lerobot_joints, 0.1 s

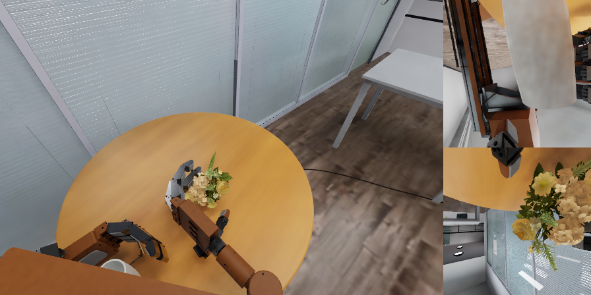R joints 111 -103 -146 -69 -87 0 12, 449 107 99, 76 -59 -27, -55 -36 -75, 114, tips -128 -33 146, -236 -161 73, -190 -187 124, -176 -220 93. L joints -34 -73 -113 101 -148 -76 -135, 134 286 200, -75 -65 5, 50 -62 -60, 115, tips -132 42 141, -209 171 110, -182 201 109, -153 225 98. Torso joints 576. Base. Head 11 46. Camera 83 12 738, 69 15 -71, 19 -98 -2
{"right_j1.pos": 110.7, "right_j2.pos": -103.3, "right_j3.pos": -145.8, "right_j4.pos": -68.8, "right_j5.pos": -87.3, "right_j6.pos": -0.1, "right_j7.pos": 12.5, "right_grip.pos": 100, "right_thumb_x.pos": -127.7, "right_thumb_y.pos": -32.5, "right_thumb_z.pos": 146.3, "right_index_x.pos": -236.2, "right_index_y.pos": -161.0, "right_index_z.pos": 73.0, "right_middle_x.pos": -190.1, "right_middle_y.pos": -187.3, "right_middle_z.pos": 123.8, "right_ring_x.pos": -175.8, "right_ring_y.pos": -220.3, "right_ring_z.pos": 93.4, "left_j1.pos": -33.9, "left_j2.pos": -73.3, "left_j3.pos": -113.1, "left_j4.pos": 101.0, "left_j5.pos": -147.8, "left_j6.pos": -76.3, "left_j7.pos": -135.0, "left_grip.pos": 95, "left_thumb_x.pos": -131.6, "left_thumb_y.pos": 41.9, "left_thumb_z.pos": 141.1, "left_index_x.pos": -208.6, "left_index_y.pos": 171.4, "left_index_z.pos": 110.1, "left_middle_x.pos": -182.5, "left_middle_y.pos": 200.9, "left_middle_z.pos": 109.2, "left_ring_x.pos": -153.3, "left_ring_y.pos": 225.2, "left_ring_z.pos": 98.1, "t1.pos": 576.4, "forward.pos": 0.0, "left.pos": 0.0, "turn_left.pos": 0.0, "pan.pos": 11.5, "tilt.pos": 45.9}

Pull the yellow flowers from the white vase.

{"right_j1.pos": 101.2, "right_j2.pos": -107.3, "right_j3.pos": -132.8, "right_j4.pos": -72.4, "right_j5.pos": -99.6, "right_j6.pos": -11.6, "right_j7.pos": 11.5, "right_grip.pos": 100, "right_thumb_x.pos": -127.7, "right_thumb_y.pos": -32.6, "right_thumb_z.pos": 146.2, "right_index_x.pos": -234.8, "right_index_y.pos": -162.0, "right_index_z.pos": 82.2, "right_middle_x.pos": -193.3, "right_middle_y.pos": -189.4, "right_middle_z.pos": 121.4, "right_ring_x.pos": -175.6, "right_ring_y.pos": -220.1, "right_ring_z.pos": 93.6, "left_j1.pos": -35.0, "left_j2.pos": -72.2, "left_j3.pos": -119.2, "left_j4.pos": 101.4, "left_j5.pos": -148.0, "left_j6.pos": -77.8, "left_j7.pos": -141.7, "left_grip.pos": 94, "left_thumb_x.pos": -131.5, "left_thumb_y.pos": 42.0, "left_thumb_z.pos": 141.0, "left_index_x.pos": -209.4, "left_index_y.pos": 172.0, "left_index_z.pos": 109.4, "left_middle_x.pos": -182.4, "left_middle_y.pos": 200.8, "left_middle_z.pos": 109.3, "left_ring_x.pos": -152.8, "left_ring_y.pos": 224.7, "left_ring_z.pos": 98.5, "t1.pos": 576.4, "forward.pos": 0.0, "left.pos": 0.0, "turn_left.pos": 0.0, "pan.pos": 11.5, "tilt.pos": 45.8}
